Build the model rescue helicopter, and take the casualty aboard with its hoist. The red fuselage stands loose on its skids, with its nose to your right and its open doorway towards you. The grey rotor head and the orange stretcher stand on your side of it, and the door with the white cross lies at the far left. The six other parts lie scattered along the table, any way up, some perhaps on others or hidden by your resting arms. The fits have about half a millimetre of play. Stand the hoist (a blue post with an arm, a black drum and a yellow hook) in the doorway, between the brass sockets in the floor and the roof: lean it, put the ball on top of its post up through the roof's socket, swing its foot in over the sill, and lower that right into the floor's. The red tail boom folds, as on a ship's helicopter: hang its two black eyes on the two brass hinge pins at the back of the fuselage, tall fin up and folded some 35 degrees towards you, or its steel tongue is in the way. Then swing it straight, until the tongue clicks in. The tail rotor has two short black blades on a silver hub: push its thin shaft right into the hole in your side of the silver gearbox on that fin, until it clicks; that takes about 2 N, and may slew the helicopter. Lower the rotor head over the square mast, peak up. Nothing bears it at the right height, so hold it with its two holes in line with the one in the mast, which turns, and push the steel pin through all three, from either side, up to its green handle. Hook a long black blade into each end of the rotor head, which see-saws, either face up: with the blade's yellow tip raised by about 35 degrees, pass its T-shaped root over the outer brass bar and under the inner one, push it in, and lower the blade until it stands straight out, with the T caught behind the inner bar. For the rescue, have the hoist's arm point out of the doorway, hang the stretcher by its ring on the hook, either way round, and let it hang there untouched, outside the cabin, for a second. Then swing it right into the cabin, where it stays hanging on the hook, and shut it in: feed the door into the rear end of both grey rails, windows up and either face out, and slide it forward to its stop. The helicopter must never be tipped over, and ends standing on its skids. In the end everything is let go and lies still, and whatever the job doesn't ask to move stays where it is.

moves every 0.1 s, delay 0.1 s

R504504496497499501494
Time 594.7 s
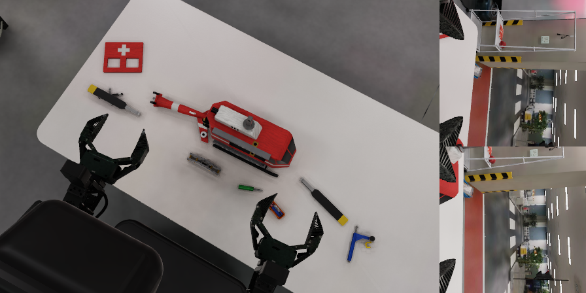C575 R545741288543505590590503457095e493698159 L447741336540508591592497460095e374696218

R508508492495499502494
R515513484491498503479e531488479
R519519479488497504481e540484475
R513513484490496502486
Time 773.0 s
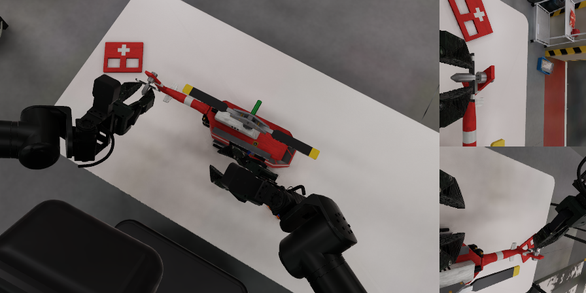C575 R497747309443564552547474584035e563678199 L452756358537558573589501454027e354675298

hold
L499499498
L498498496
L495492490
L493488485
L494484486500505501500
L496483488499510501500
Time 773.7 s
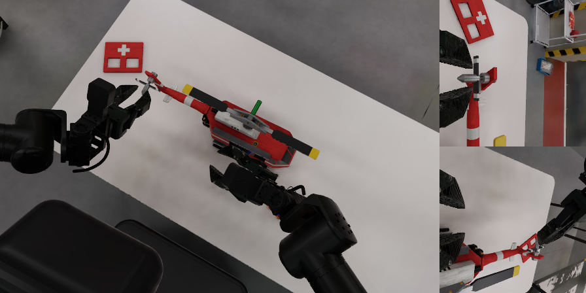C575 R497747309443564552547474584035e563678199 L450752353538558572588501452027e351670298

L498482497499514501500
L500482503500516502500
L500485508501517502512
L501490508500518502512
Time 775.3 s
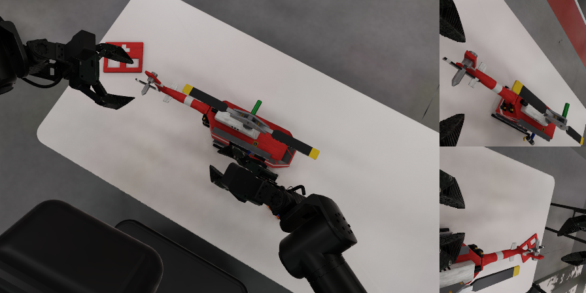C575 R497747309443564552547474584035e563678199 L451746356574567503502502400091e349657304

L503497510501517501500
L503498510501517501500
L503502510500517501500
L502509510500516501500
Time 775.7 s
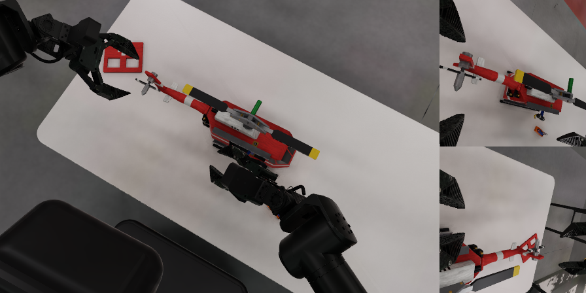C575 R497747309443564552547474584035e563678199 L452747358571568483476501403091e357664308

L502511508500512501500e528523509
L502510507500508501500e523518506
L502507505500506500500
L501507504500505500500
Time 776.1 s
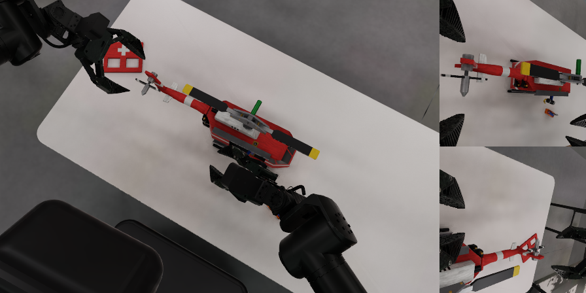C575 R497747309443564552547474584035e563678199 L452751360567569472461501408091e367671312

L501506504500505500500
L501506503500505500500
L501506503500505500500
L500505502500503501500
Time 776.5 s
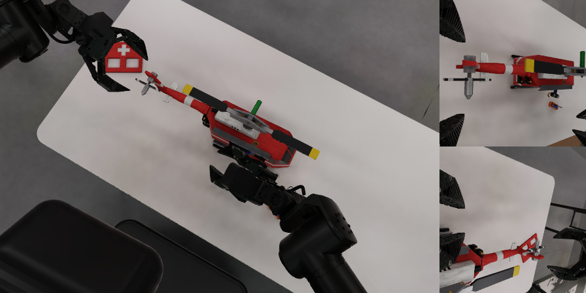C575 R497747309443564552547474584035e563678199 L452754361564569467454500411091e372674313

L501502502
hold
hold
hold
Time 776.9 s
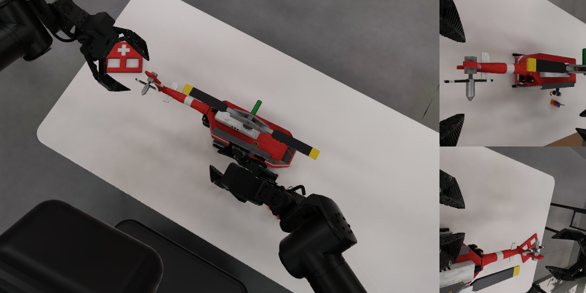C575 R497747309443564552547474584035e563678199 L452755361564570467454500411091e375675314

hold
L502503499
L504505498
L509510495
L511513493
L508511493
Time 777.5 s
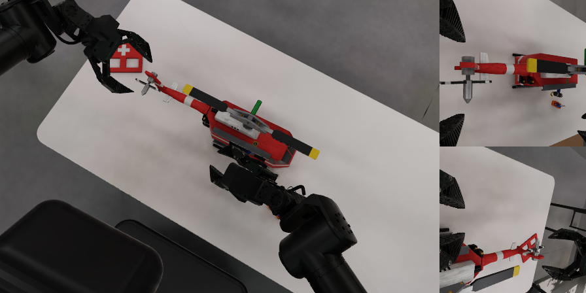C575 R497747309443564552547474584035e563678199 L455758360564570467454500411091e376676314

L506509495
L506508496500499499500
L506507495
L501503498499499500486
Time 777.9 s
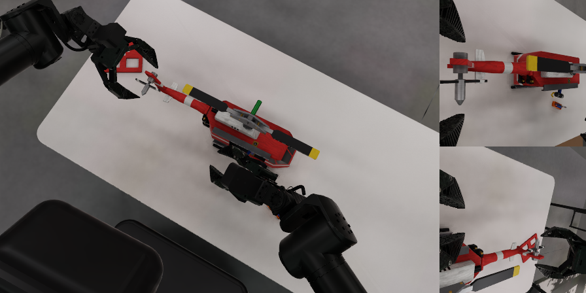C575 R497747309443564552547474584035e563678199 L458761358564569467454500411091e378678313

L499499501500500500486
L498497503500500500481
L498495504500500500487
L499496504500500500488
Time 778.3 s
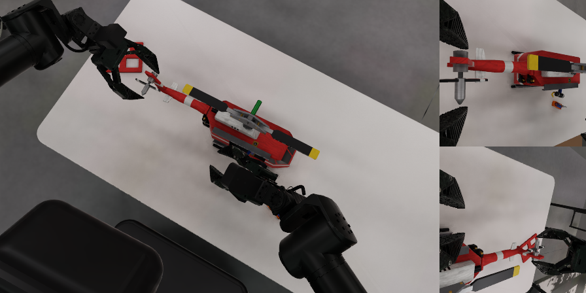C575 R497747309443564552547474584035e563678199 L457761358564569467454500411072e378678313

L499496505500500499492
L500497505500500499490
L501497504500499500493
L501496504501499500490
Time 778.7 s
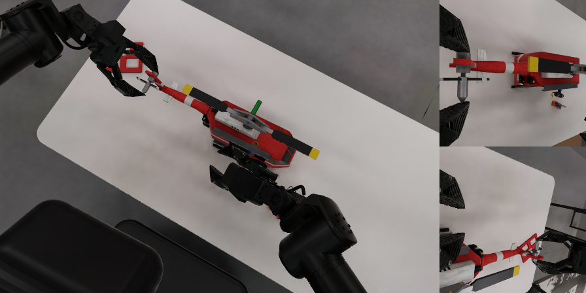C575 R497747309443564552547474584035e563678199 L457760359564569466454499411063e379678314

L501497503501500499492
L501498502500500499494
L500498502500500500494
L500498502500500500494
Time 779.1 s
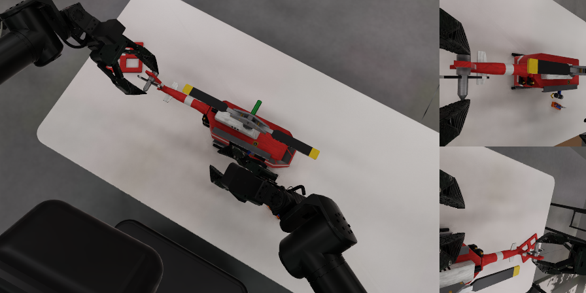C575 R497747309443564552547474584035e563678199 L457760360564569467454500411060e379677314

L501498502501500500504
L500499502
hold
hold
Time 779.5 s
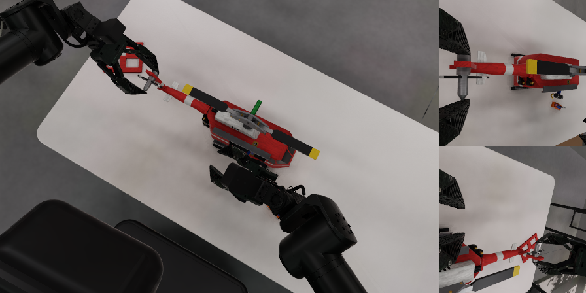C575 R497747309443564552547474584035e563678199 L457759360564569467454500411060e379677314

hold
hold
L500500500500499500514
L501501499
L499500497499500500512
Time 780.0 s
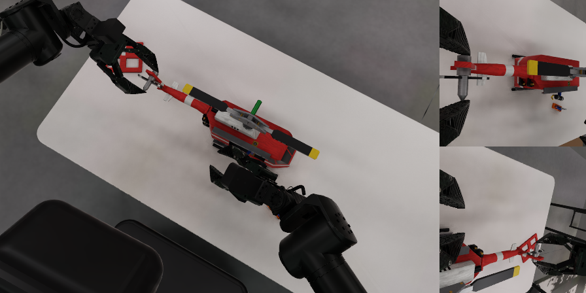C575 R497747309443564552547474584035e563678199 L457759361564570468455500411068e378677314

L498498497499501500506
L490490502500501500505
L485482506
L486483507
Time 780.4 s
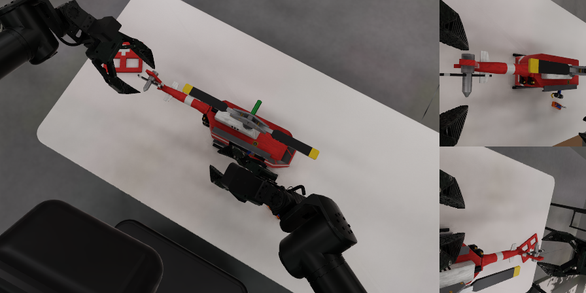C575 R497747309443564552547474584035e563678199 L453756362564570467454500411075e377676314

L492488504
L498495500
L501498499
L502499498
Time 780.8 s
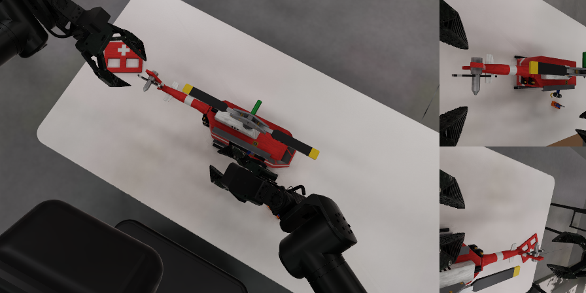C575 R497747309443564552547474584035e563678199 L450753363564570468455500411076e374674314

L502499498
L502499498
L502500498
L501500498
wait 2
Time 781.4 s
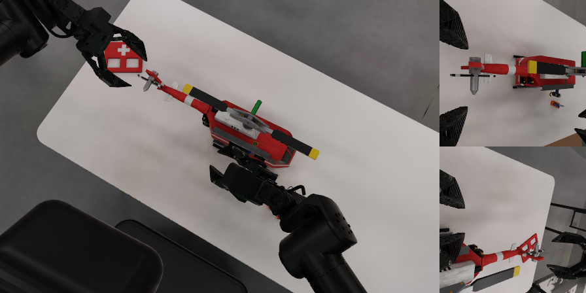C575 R497747309443564552547474584035e563678199 L451753363564569467454501411076e374674314

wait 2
R502502498500503501500
R503504497500506501500
R507510493500511502509
R509512490500515503509
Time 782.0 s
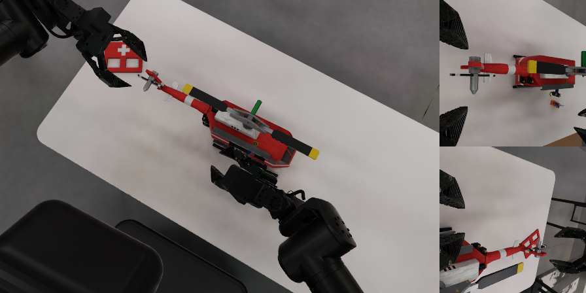C575 R498748309447562558555474579036e562678195 L451753363564570467454500411076e374674314

R511516485499518503513
R511515485499518503509
R510516485498518504512
R511516486499518504509
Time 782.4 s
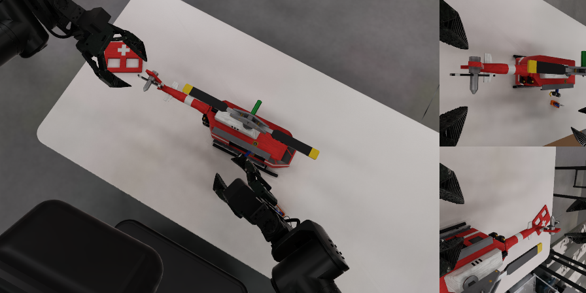C575 R504754304462561570576477561049e561679188 L451753363564570467454500411076e374674314

R510516486499518503513
R510516485499518504509
R509515486499518504512
R509516486499518504509
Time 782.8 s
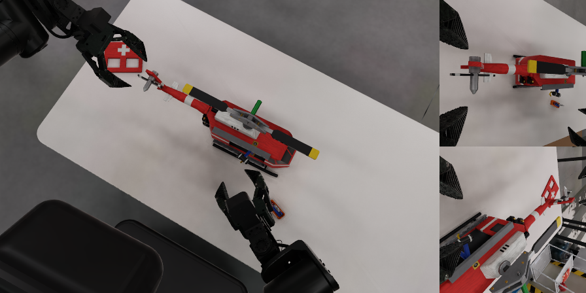C575 R510759300480560578590480539062e557682181 L451753363564570467454500411076e374674314

R508516487499518504513
R509516487499518504509
R508515488500518504509e479514485
R509515487500519504506e477515485
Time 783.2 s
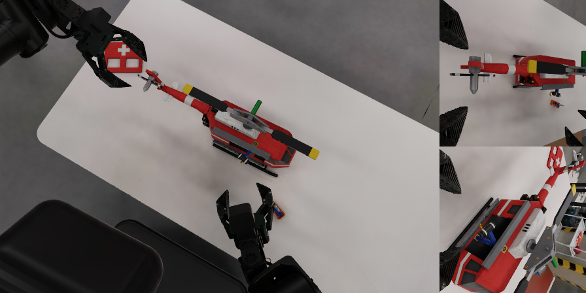C575 R515765296498559581598484514074e551686176 L451753363564570467454500411076e374674314

R508517486499519505500
R508517487499519505500
R509515488500519504500
R508515488500518504500
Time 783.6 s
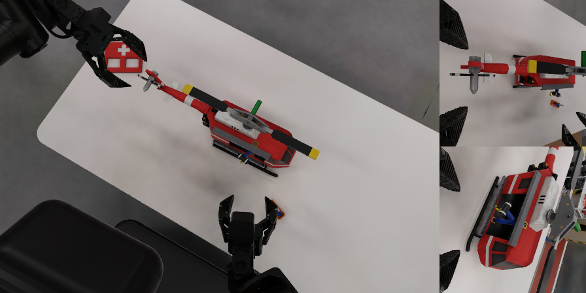C575 R520770291518559579598489486077e543691172 L451753363564570467454500411076e374674314

R509516487499518504500
R510516488499519504500
R509515489500519504500
R509515488500519504500
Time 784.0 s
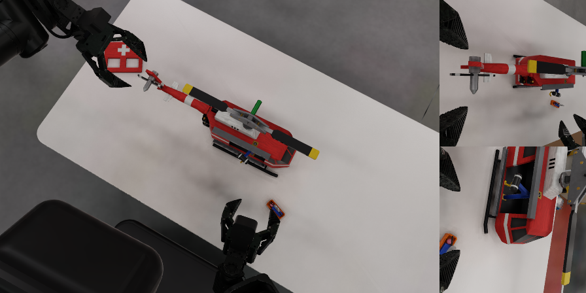C575 R525776286535560572592494460077e534696170 L451753363564570467454500411076e374674314

R509515488500519504500
R507513490500516504500
R504510493500511503500
R505508494500510502500
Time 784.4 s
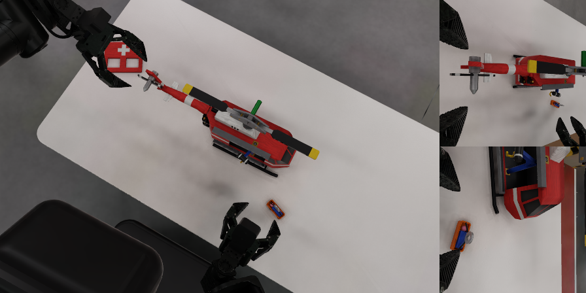C575 R528781282547562563581497441077e525700170 L451753363564570467454500411076e374674314

R505507495500509502500
R503506495500508502500
R504505496500508502500
R502505496500506502500
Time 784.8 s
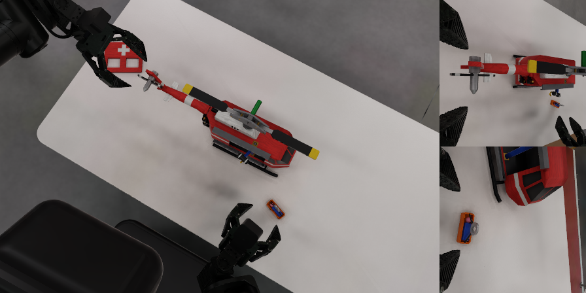C575 R530783280553563557574499432077e521702171 L451753363564570467454500411076e374674314

R503505497500506501500
R504506495499507501500e486504501
R501503498500505501500
R500501499
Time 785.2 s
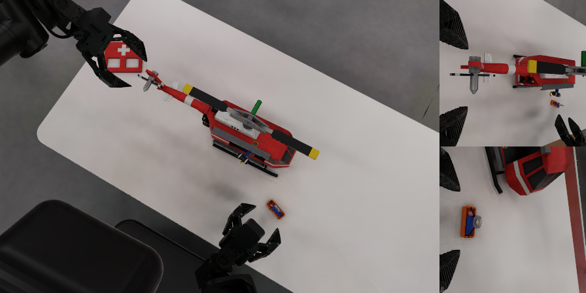C575 R532785279556564553568500427077e517703171 L451753363564570467454500411076e374674314

R500501499
hold
hold
hold
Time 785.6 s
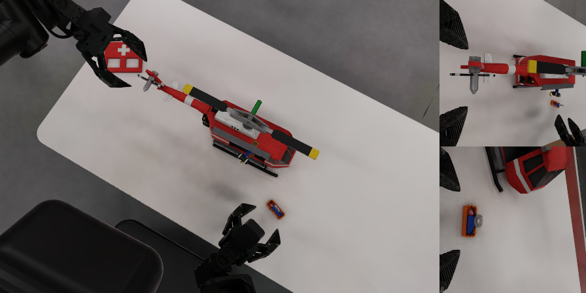C575 R531785279556564552568500427077e516704172 L451753363564570467454500411076e374674314

hold
R502503502
R504507504500501500500
R508512508500503500500
R509514511500504500500
R507510510
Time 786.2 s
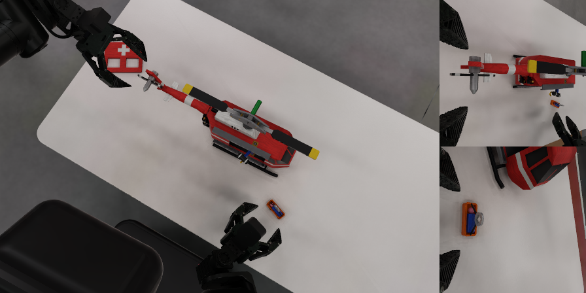C575 R534790280558564550565499424077e514705174 L451753363564570467454500411076e374674314

R506508509501502500500
R507508507
R506507507
R505503506
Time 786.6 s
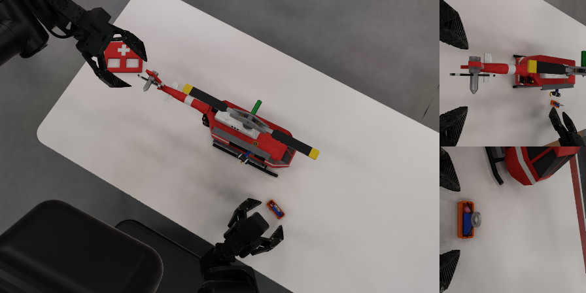C575 R536793283559564549564500423077e513707178 L451753363564570467454500411076e374674314

R504503505
R504504505
R504504505
R503502505e507501507
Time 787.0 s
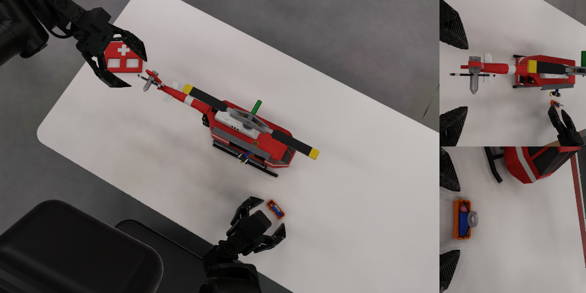C575 R538795284559564549564500423077e513707180 L451753363564570467454500411076e374674314

R503502504e507500506
R504502504
R503501502
hold
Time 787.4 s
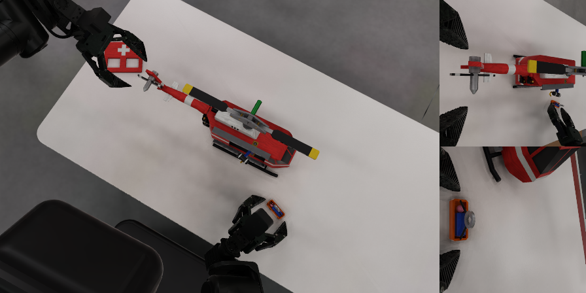C575 R539795285559564549564500423077e514707182 L451753363564570467454500411076e374674314

hold
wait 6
R500500500500501500460
R500500500500501500460
R500500500500500500460
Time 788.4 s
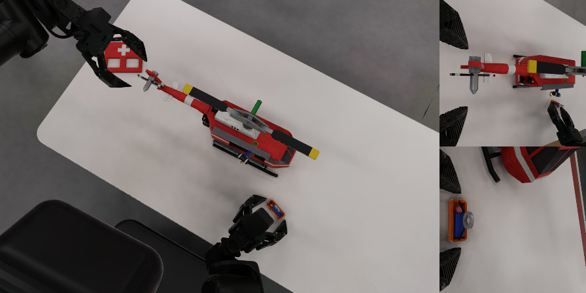C575 R539795285559564549564500423055e514707182 L451753363564570467454500411076e374674314

R500500500500500500460
R500500500500500500460
R500500500500500500460
hold
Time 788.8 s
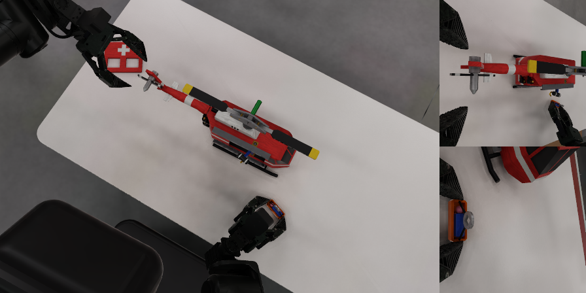C575 R539795286559564549564500423056e515707182 L451753363564570467454500411076e374674314

R500500500
R500499500
R500498500
R501491499
R501486498
R501480499
R500477499
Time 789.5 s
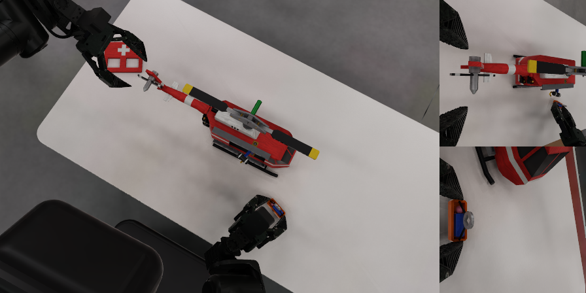C575 R539790286559564549564500423056e516706180 L451753363564570467454500411076e374674314

R501481499
R501487499
R501495498
R501498499
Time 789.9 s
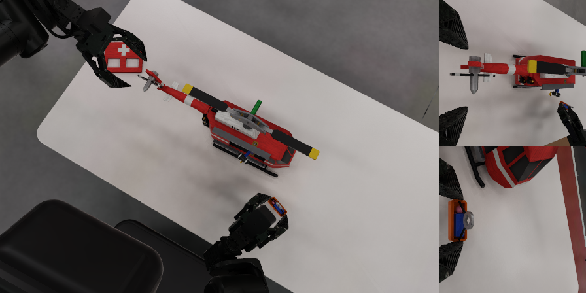C575 R539784286559564549564500423056e518705178 L451753363564570467454500411076e374674314

R501500498
hold
R500501498
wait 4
R495500503
R490500507500499500490
R478499515500497501490
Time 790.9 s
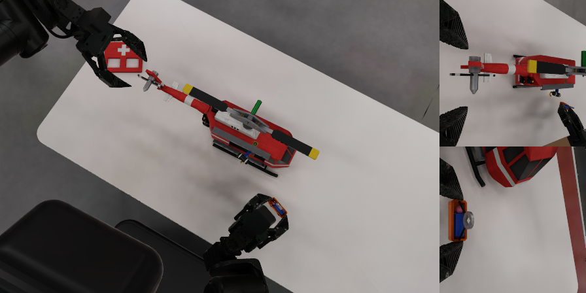C575 R537784286559564549564500423056e518706179 L451753363564570467454500411076e374674314

R471498520500496500490
R477498517
R476498517501497501490
R473498519501496500490
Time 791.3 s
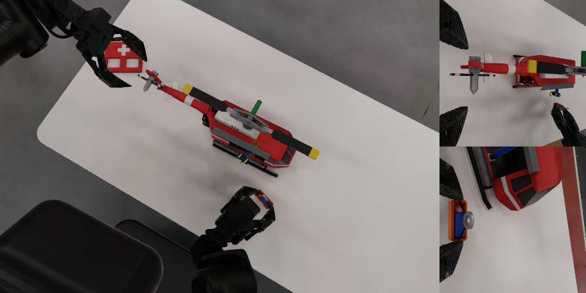C575 R528784292557564551567499426056e514707183 L451753363564570467454500411076e374674314

R474498518501497500490
R473498518500497501490
R471498520500497500490
R474497519501497500490
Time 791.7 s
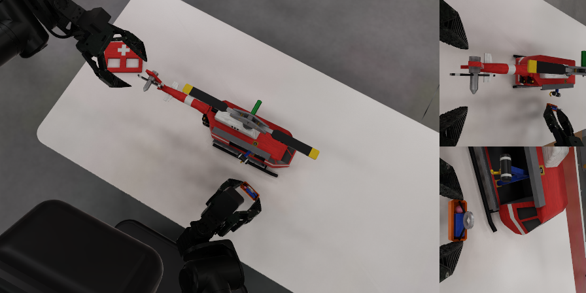C575 R518784298555564554571499429056e511709188 L451753363564570467454500411076e374674314

R478498518501497501490e500502518
R483498517e504501518
R487496517501497499490
R489497513
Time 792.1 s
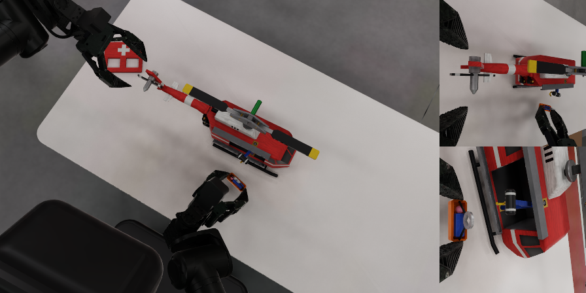C575 R511784304553564556573500431056e509710194 L451753363564570467454500411076e374674314

R494498512
R499498511
R501497511e510499512
R501498510e512499512
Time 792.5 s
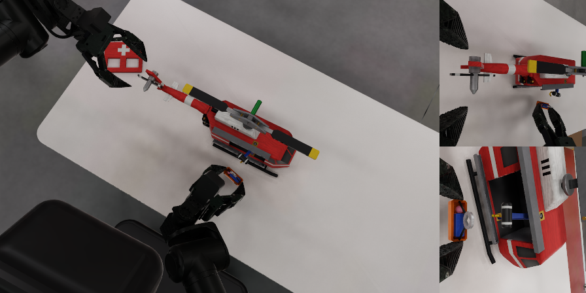C575 R509784307552565556573500432056e509710198 L451753363564570467454500411076e374674314

R503497509
R504498507
R505499507
R503499506
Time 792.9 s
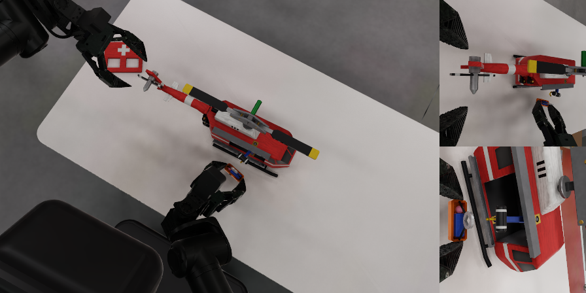C575 R511784309553564556573499432056e512710201 L451753363564570467454500411076e374674314

R501499504e507499504
R499499503e507499503
R501498503
R501499502
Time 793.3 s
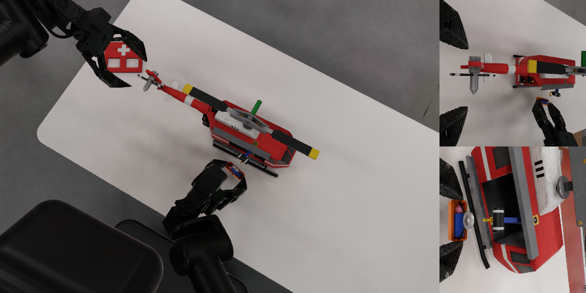C575 R511783310552564556573500432056e513710202 L451753363564570467454500411076e374674314

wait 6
R500500501
R501500502
R503499504
R505499506
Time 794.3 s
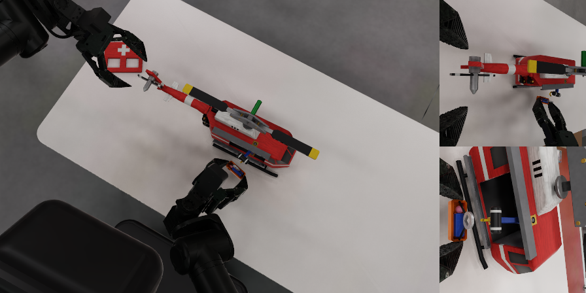C575 R512783311552564556573500432056e514709203 L451753363564570467454500411076e374674314

R506499507e508498509
R506500506e508498510
R507500506
R506501504
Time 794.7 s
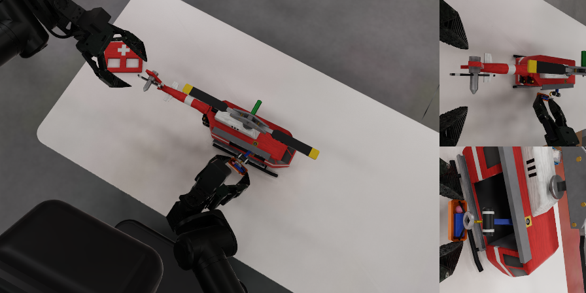C575 R514783313552564556573500432056e515709205 L451753363564570467454500411076e374674314

R504502504
R503502504
R503502504
R502502504e505498508
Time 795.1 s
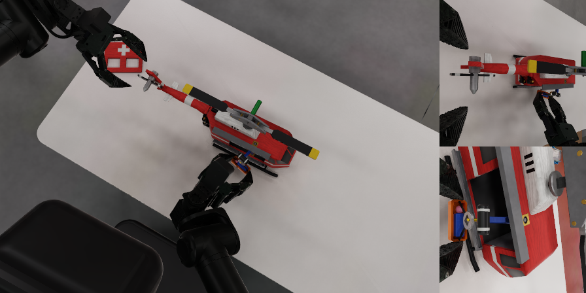C575 R515784314552564556574499432056e516709207 L451753363564570467454500411076e374674314

R502502503e506498509
R503501502
R503501500
hold
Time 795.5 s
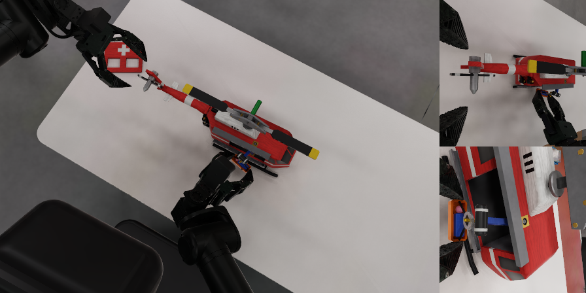C575 R515785315552564557574500432056e517708208 L451753363564570467454500411076e374674314

hold
hold
R501500500500501500516
R501500500500501500516
R499498499500500500515
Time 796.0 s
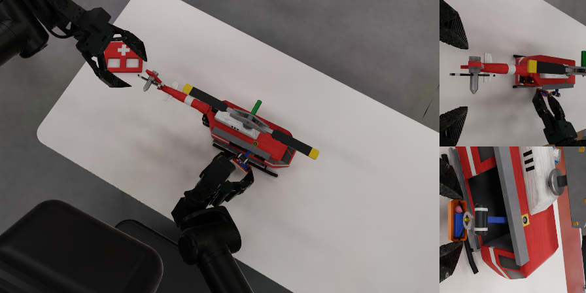C575 R516785315553564556573500432064e517708208 L451753363564570467454500411076e374674314

R498497498500500500508
R495494494
R491492489e507499495
R487488486e508499492
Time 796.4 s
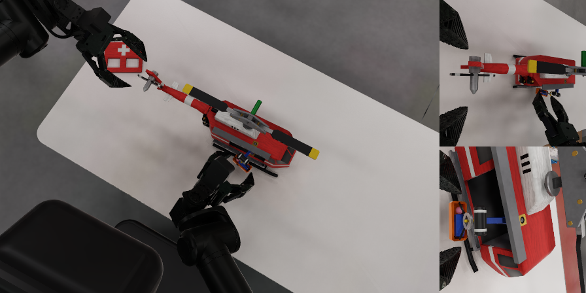C575 R514783313553564556573500431071e518708207 L451753363564570467454500411076e374674314

R486484486
R489487488
R491492490
R497497494
